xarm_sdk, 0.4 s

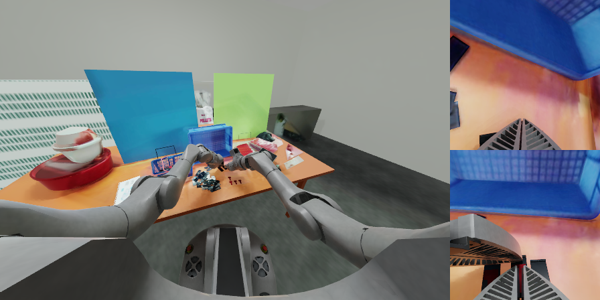R 504 8 27, 68 41 -61, 51 -86 -1, 3. L 537 37 15, 64 -32 -70, 32 -72 62, 0. Base. Camera -238 23 588, 87 -1 -50, 0 -100 1
right.set_servo_cartesian([504.0, 7.6, 27.0, -179.4, -52.1, 30.2])
right.set_gripper_position(22)
left.set_servo_cartesian([536.5, 36.9, 15.3, 138.4, -21.0, 41.9])
left.set_gripper_position(0)
base.move(0.0, 0.0, 0.0)

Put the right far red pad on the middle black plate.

right.set_servo_cartesian([505.1, 8.5, 17.7, -179.2, -52.1, 30.1])
right.set_gripper_position(10)
left.set_servo_cartesian([534.7, 37.7, 12.4, 138.8, -20.9, 41.7])
